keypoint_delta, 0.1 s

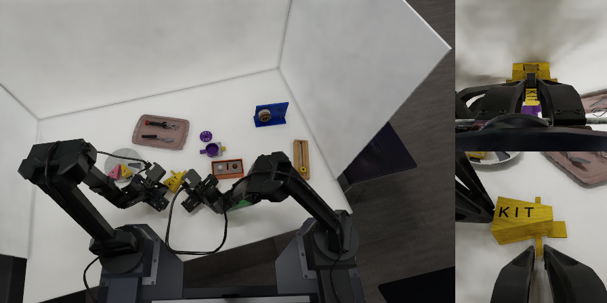R -156 922 348, -62 57 54, 65 0 76, 8. L -235 897 327, 39 81 45, -74 -2 67, 11. Camera 942, -1 88 47, 100 1 0

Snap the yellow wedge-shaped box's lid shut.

R500500500492500490508500510 L499504499481503513516503482
